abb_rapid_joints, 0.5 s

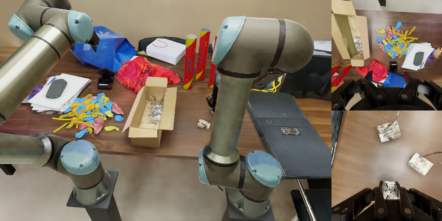R joints 84 -78 123 -135 -90 -26, 478 -226 40, -1 0 -100, -34 94 0, 35. L joints 73 -127 112 -103 -82 -16, 370 369 423, 48 1 -88, -2 100 1, 87. Camera -429 -25 822, 75 6 -66, 8 -100 0
T_ROB_R: MoveAbsJ [83.5,-77.9,122.6,-135.2,-90.3,-25.9], vmax, fine, tool0;
T_ROB_R: g_MoveTo 34.9;
T_ROB_L: MoveAbsJ [72.9,-127.1,112.0,-102.8,-81.6,-15.7], vmax, fine, tool0;
T_ROB_L: g_MoveTo 86.9;

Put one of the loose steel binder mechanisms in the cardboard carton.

T_ROB_R: MoveAbsJ [91.2,-87.6,115.4,-118.4,-90.6,-5.1], vmax, fine, tool0;
T_ROB_R: g_MoveTo 0.1;
T_ROB_L: g_MoveTo 87.6;
